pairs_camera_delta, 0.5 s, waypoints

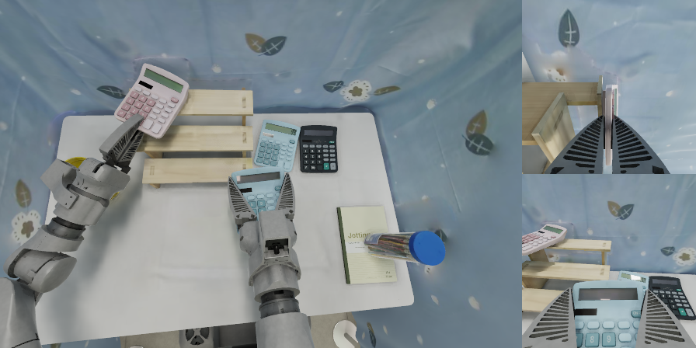R -4 14 498, -12 -70 70, 99 -7 10, 117. L -276 -118 506, 43 -87 25, 6 -24 -97, 11. Camera 663, 8 -28 -96

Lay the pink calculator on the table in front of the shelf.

R: rotation rx=+0.0 ry=+0.0 rz=+0.1 grip=-11 | L: position x=+6 y=+21 z=-32 rotation rx=+0.3 ry=+0.4 rz=-0.1 grip=-11
